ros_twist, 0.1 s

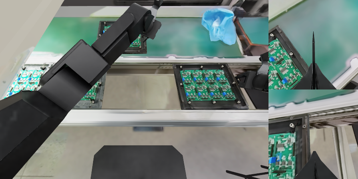R 530 -431 -9, 66 12 -75, -4 -98 -19, 0. L 721 -53 88, 57 -37 -73, -60 -80 -7, 4. Base. Camera 220 24 431, 50 0 -86, 0 -100 0

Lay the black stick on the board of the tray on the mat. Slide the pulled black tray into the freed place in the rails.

right_twist: {linear: {x: -0.009, y: 0.148, z: -0.018}, angular: {x: 0.03, y: 0.03, z: 0.03}}
right_gripper: {position: 0.000}
left_twist: {linear: {x: 0.041, y: 0.125, z: 0.012}, angular: {x: -0.07, y: -0.01, z: 0.66}}
left_gripper: {position: 0.000}
cmd_vel: {linear: {x: 0.000, y: 0.000}, angular: {z: 0.00}}
